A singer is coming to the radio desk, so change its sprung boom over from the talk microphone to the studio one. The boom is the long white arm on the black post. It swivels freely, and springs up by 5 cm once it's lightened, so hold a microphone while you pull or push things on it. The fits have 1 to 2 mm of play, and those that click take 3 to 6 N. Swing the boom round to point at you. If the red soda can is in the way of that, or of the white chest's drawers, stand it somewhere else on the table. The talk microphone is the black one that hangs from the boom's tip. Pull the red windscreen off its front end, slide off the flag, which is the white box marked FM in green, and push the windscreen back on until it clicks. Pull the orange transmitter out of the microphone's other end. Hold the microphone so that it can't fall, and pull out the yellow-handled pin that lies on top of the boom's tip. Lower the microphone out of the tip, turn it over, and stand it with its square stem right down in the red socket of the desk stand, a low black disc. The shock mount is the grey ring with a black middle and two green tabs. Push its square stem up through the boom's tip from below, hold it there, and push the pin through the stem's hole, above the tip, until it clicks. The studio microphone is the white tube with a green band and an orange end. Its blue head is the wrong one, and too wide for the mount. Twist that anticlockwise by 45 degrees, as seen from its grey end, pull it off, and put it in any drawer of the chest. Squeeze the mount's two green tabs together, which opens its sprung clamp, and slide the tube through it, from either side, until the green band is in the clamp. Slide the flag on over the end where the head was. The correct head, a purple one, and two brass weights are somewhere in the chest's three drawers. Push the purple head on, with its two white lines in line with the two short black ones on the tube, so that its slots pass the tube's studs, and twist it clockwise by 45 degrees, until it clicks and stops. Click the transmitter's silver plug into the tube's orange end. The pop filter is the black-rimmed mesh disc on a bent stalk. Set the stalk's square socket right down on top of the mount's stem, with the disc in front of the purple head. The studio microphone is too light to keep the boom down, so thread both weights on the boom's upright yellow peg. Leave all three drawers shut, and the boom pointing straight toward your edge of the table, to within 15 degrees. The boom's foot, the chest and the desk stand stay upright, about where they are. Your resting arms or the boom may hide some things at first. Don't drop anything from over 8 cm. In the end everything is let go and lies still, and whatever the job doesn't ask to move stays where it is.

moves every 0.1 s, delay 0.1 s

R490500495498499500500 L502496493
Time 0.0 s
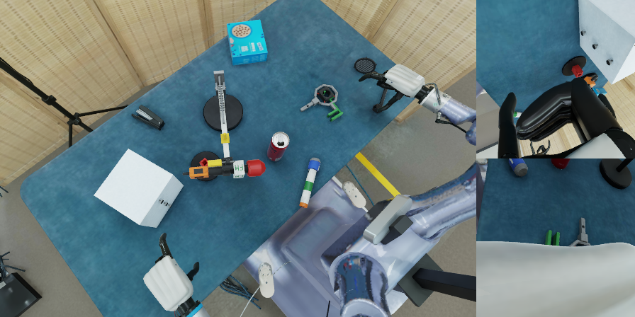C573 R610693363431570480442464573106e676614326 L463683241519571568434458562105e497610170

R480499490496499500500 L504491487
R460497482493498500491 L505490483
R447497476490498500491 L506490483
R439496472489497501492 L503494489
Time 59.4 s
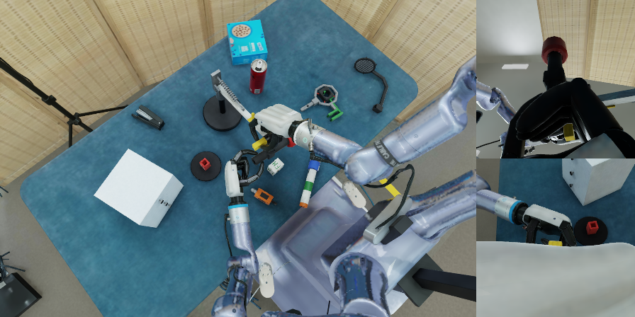C573 R515667310446573457444507583015e585571296 L517689306579468552442491581027e497650209

R499500499500499500491
R499500499500499500491
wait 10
R497500497
R494500496
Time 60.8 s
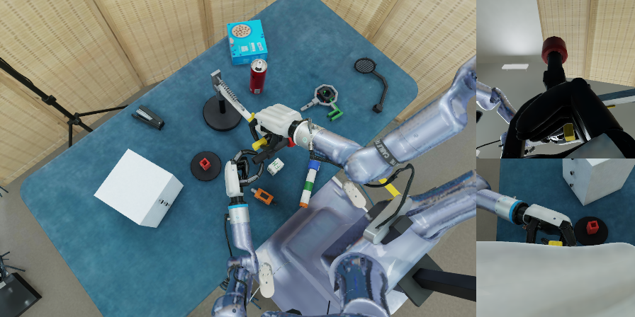C573 R515667310446573457444507582015e585571296 L517689306579468552442491581027e497650209

R486500491
R480500485
R479499482 L502500500
R482499483
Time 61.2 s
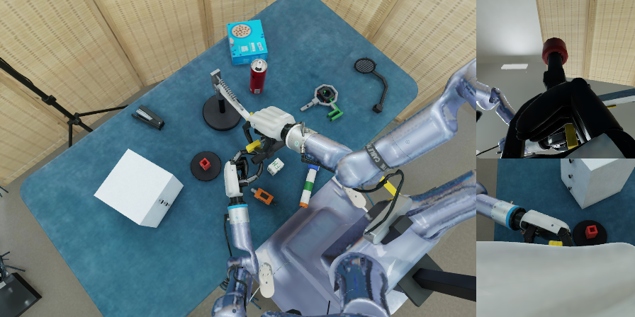C573 R509667306447573457443507582015e583573293 L517689306579468552442491581027e497650209

R492501492
R498501496
hold
hold
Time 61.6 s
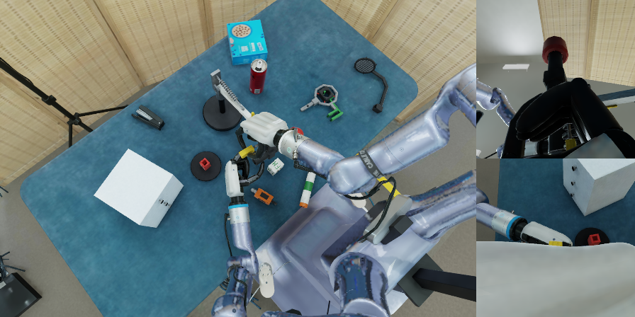C573 R507667304447573457443507582015e583573293 L517689306579468552443491582027e497650209

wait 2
R500493504500497499491
R501486509501493497491
R506475521501486495491
R511469529500480493491
R522475537500480495491
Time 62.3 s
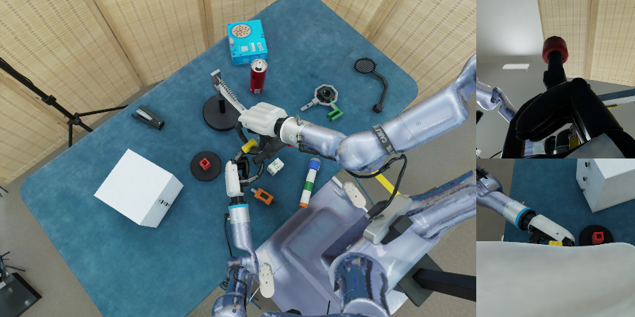C573 R509659311464579449428511568015e592568301 L517689306579468552443491582027e497650209

R532487536499481496491
R543503537499482495491
R546510538499484497491
R549522538499487497491
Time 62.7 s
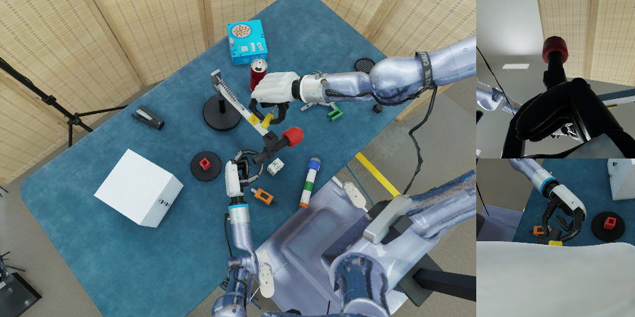C573 R525658326484580442413516546015e611566317 L517689306579468552443491582027e497650209

R547527537499491498491
R541538533499499501491
R535545532499506504491
R523552525498515507491
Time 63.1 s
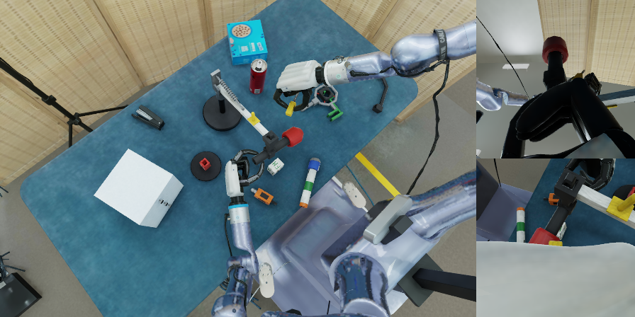C573 R541672339485579440410515542015e626581333 L517689306579468552443491581027e497650209

R514556519498522509491
R508554505498523510491
R506551498499524511491e509594506
R505549491499524511491e503595493
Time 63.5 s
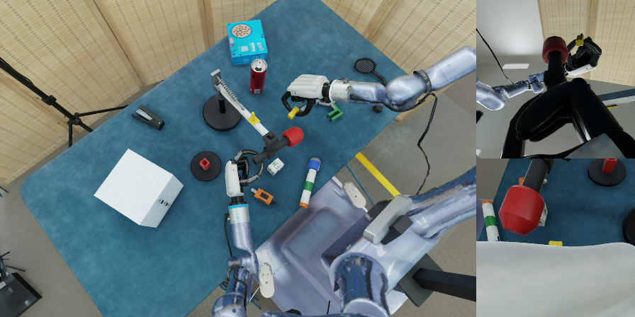C573 R545694344456574449427504569015e634613341 L517689306579468552443491581027e497650209

R507548487498525510491
R504544488498525508491
R500540488498527507491
R494533492498525505491
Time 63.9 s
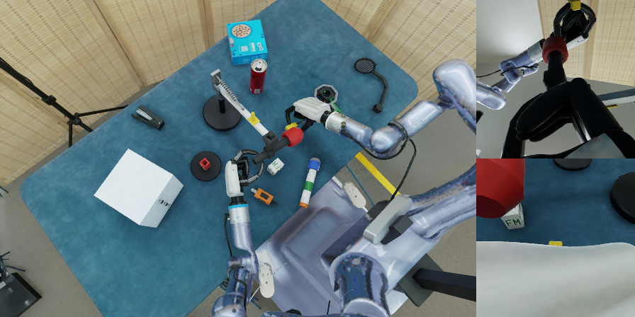C573 R546712341430565470459498591015e630645333 L517689306579468552443491581027e497650209

R490529492497522503491
R492523497499513502491
R496523496499505501491
R499516499e491501497
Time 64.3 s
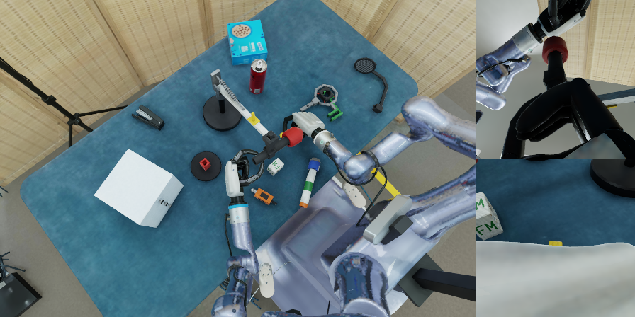C573 R544723340424562484479500598015e621658322 L517689306579468552443491581027e497650209

R499510498e491496502
R499504500
hold
hold
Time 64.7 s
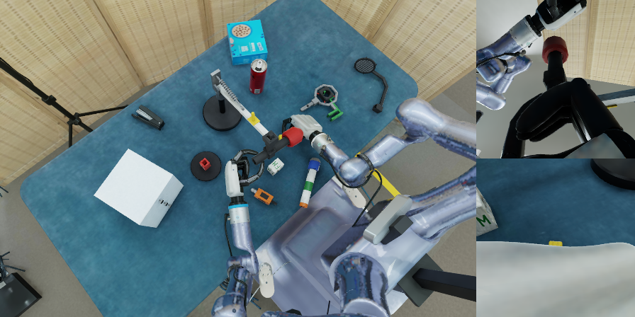C573 R543726339423562483479500598015e619658321 L517689306579468552443491581027e497650209

hold
R501500500500499500527
R501500500500500500527
R501500500500500500515
R501499500500500500505
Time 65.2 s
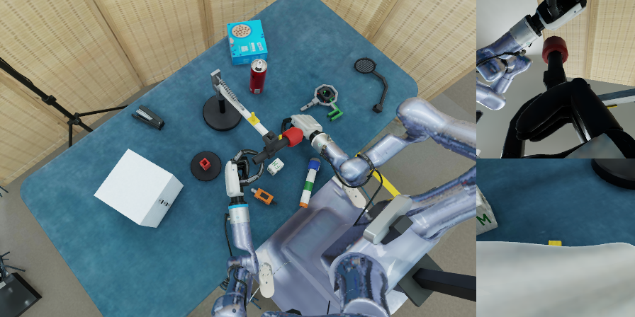C573 R543726339424562483478500598029e619657322 L517689306579468552443491581027e497650210

R502496500e495492506 L500503499
R503493501e495490509 L501506499
R509483505 L502513498
R514476508 L503520496
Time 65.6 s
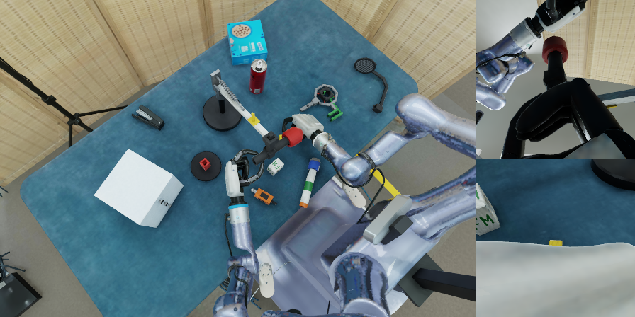C573 R545722339424562482477500597029e620654325 L517691306579467552443490581027e499652210

R527476522 L504524496
R536477532 L505524496
R543479539 L502523508498499508490
R543481540 L500522519496499515490
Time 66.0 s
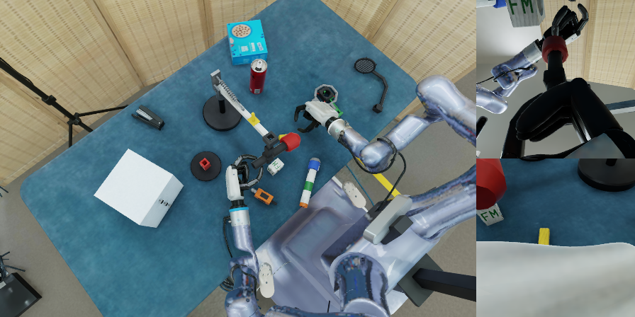C573 R558713350424562482478500598029e632644333 L517701306579472554441490580027e503656213

R544482540 L494507518498501521490
R543482539 L489494511500503527490
R533487529 L485484502503504530490
R522491520 L486480496504505530490
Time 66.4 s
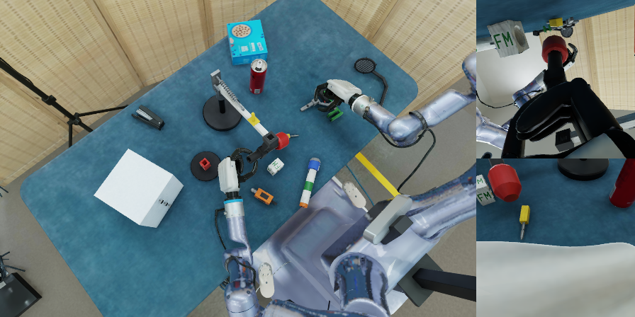C573 R574706365424562484479500598029e647631338 L511701312584505554450470581027e501653215

R509496507 L487478492504506529490
R503498502 L487477491504506529490
L487478492505506530490
L488479492505506530490
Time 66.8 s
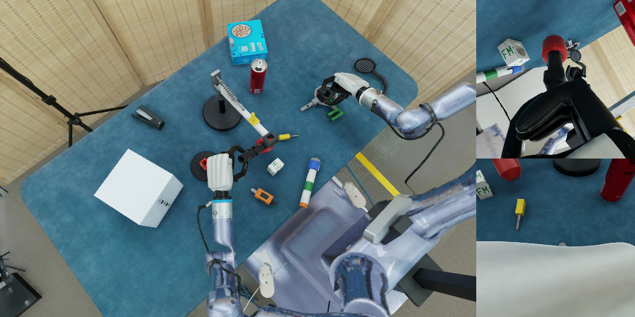C573 R576706367424563483478500598029e651627339 L504693309578539549474448581027e493643213

L489482494504506529490
L489485495503505529490
L490488498503505530490
L491490500503505530490
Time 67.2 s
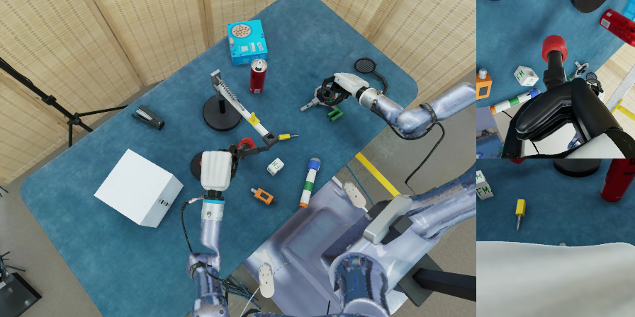C573 R576705367424562483478500598029e651627339 L498687307557567548504440580027e488634212

L492494503502504530490
L492498505501503530490
L493499505501503530490
L493499504501504530490
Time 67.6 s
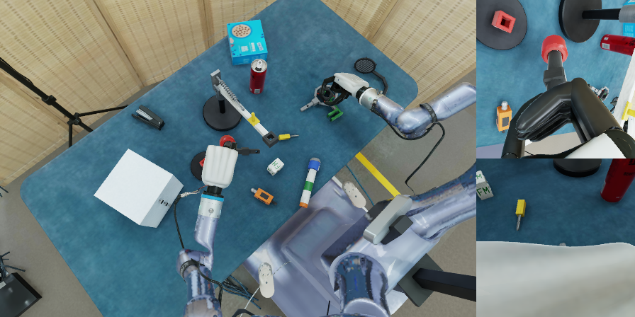C573 R576705367424562483478500598029e651627339 L493686309523584549533446578027e486627212

L492498501501504529490
L491497498501504530490
L491496496501504530490
L491496495501505530490e497483499
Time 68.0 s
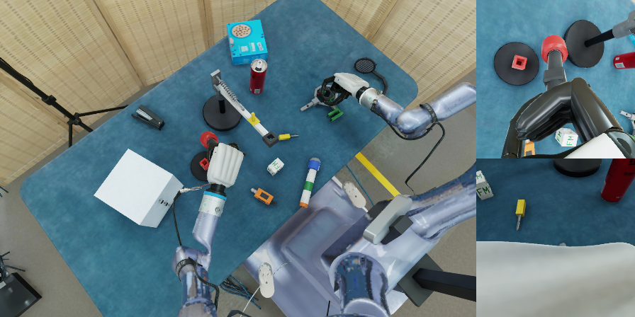C573 R576705367424562483478500598029e651627339 L488684308486586550557466575027e485621211

L491496494502505530490e498485499
L491497494502504530490
L492499494501504530490
L491501494501504529490
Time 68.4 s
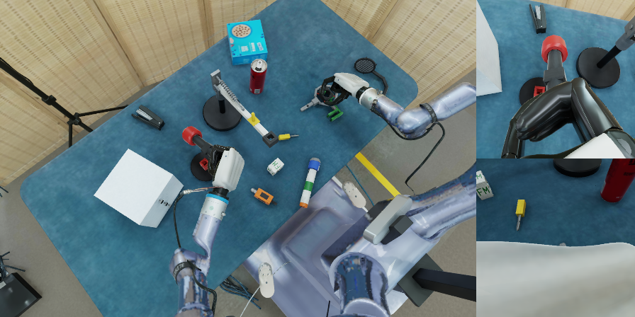C573 R576705367424562483478500598029e651627339 L483683307453570554570493571027e484617210

L491503496501504530490
L491506498501503530490
L494512499500503524490
L497517500500503519490
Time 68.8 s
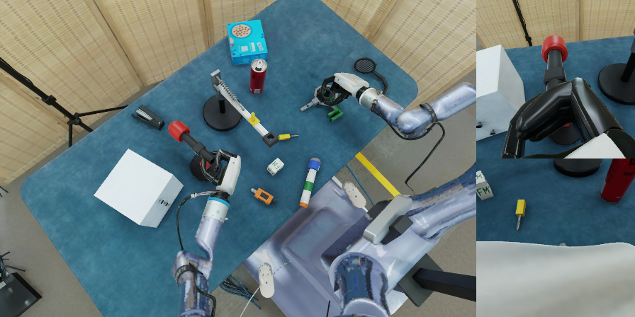C573 R576705367424562483478500598029e651627339 L479685306431545557570521568027e484618209

L499516500500502512490
L501513500500501504490
L502506500
L502501499
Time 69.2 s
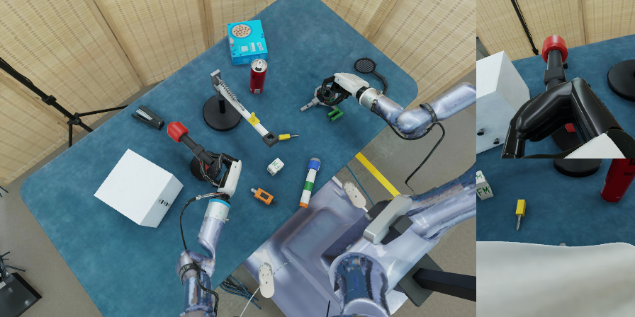C573 R576705367424562483478500598029e651627339 L478690306428538558568528568027e485622209

L503500499
L503500499
L502500499
L502500500
L503500500
L503500500
L503500500
L503500500
L503500499
L503500499
L502500500
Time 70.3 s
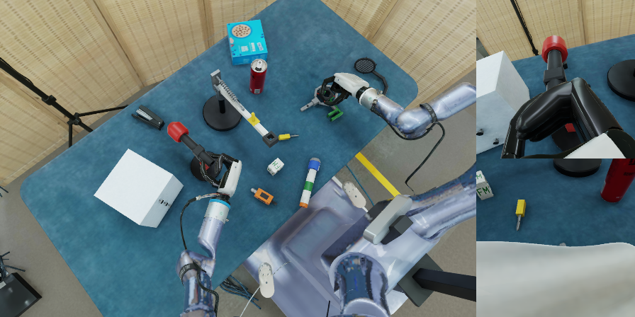C573 R576705367424562483478500598029e651627339 L478690306428537558568528567027e485623209

L502500500
L504501498501501500490
L506502496502500499490
L505505496
L504507498501501499490
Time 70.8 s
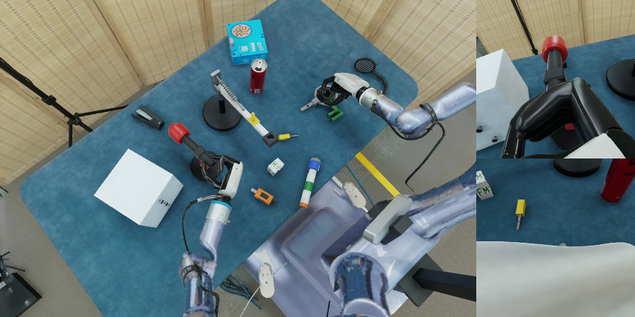C573 R576705367424562483478500598029e651627339 L479691305428538558568526568027e485624208

L502508500
L502510499
L502506499
L502502499
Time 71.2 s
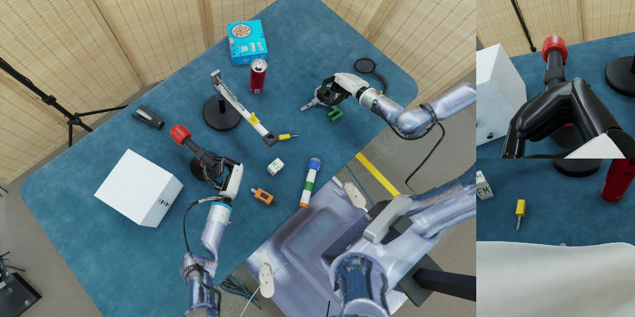C573 R576705367424562483478500598029e651627339 L479694305428538559569525568027e486627209

hold
hold
hold
hold
hold
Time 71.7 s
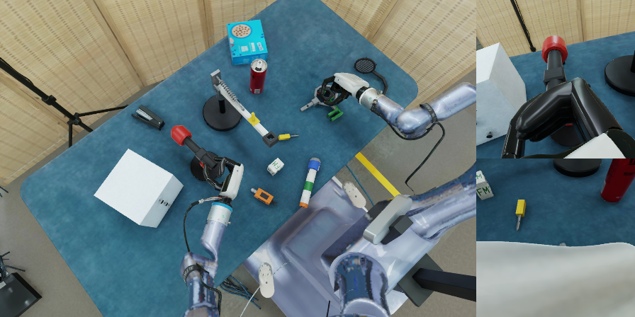C573 R576705367424562483478500598029e651627339 L480694305428537559569525568027e486628209

hold
L500506500
L500512500
L500515500
L500515501
L500511501
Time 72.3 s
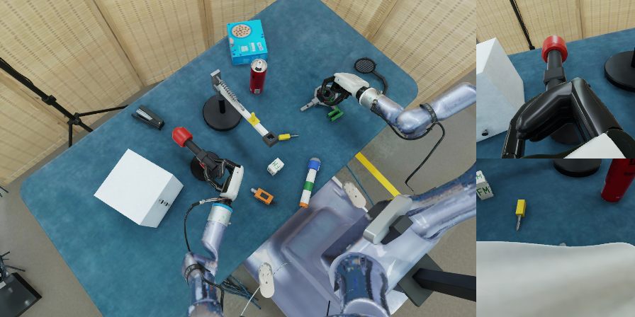C573 R576705367424562483478500598029e651627339 L480700305429537559569525568027e487632210

L500507500
L500503500
hold
hold
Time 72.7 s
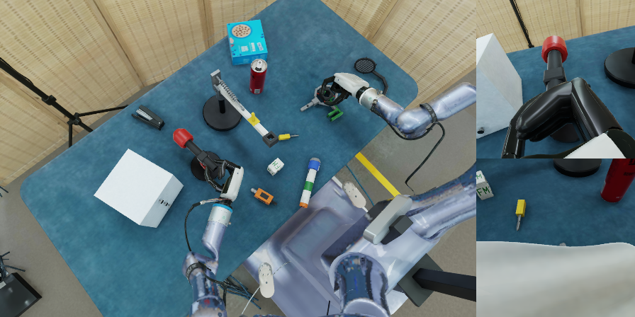C573 R576705367424562483478500598029e651627339 L480701305429537559569525568027e488634211

hold
L500501500499499500524
L500501500499499500524
L500501499500500500518
L498502498500500500505
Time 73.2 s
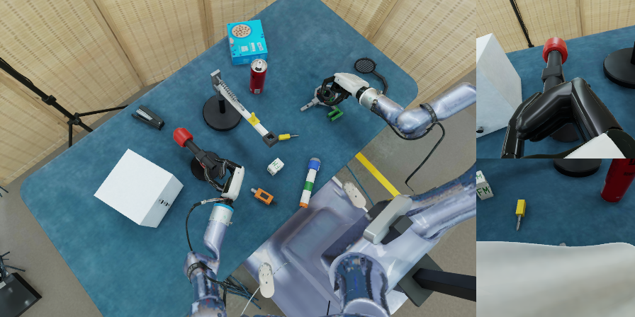C573 R576705367424562483478500598029e651627339 L480701305428537559569525568038e488634211

L502502495
L506502493
L514501487498498497500
L519500481497496495500
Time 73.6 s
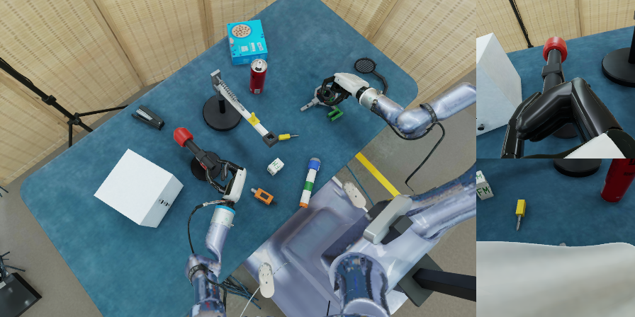C573 R576705367424562483478500598029e651627339 L483701303429538559569524568038e488633208

L524497486495492487500
L525495494494487480500
L525497504495486475500
L523505508496486473500
